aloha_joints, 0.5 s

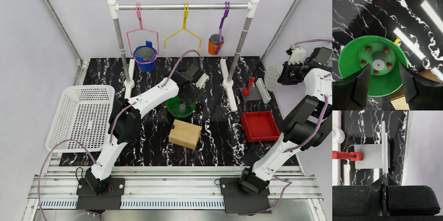R joints -32 113 100 -39 -24 -28, 454 -516 163, 70 6 -71, 9 -100 0, 3. L joints -46 135 125 -50 -1 -3, 387 -85 92, 36 -34 -87, -68 -73 0, 52. Camera -119 10 850, 51 2 -86, 0 -100 -2
[-0.803, 2.353, 2.175, -0.871, -0.019, -0.050, 0.61, -0.553, 1.979, 1.751, -0.674, -0.424, -0.488, 0.04]

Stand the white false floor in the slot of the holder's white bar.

[-0.801, 2.349, 2.173, -0.876, -0.024, -0.051, 0.61, -0.551, 1.986, 1.716, -0.638, -0.424, -0.485, 0.00]
